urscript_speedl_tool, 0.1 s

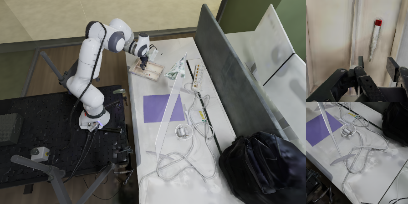R -78 1108 1055, -3 100 1, -35 0 -94, 42. Camera 1185, 0 85 53, 100 0 0

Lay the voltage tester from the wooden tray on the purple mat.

speedl(in_tool([0.000, 0.000, 0.000, 0.02, 0.00, 0.03]), a=5)
rq_move(133)
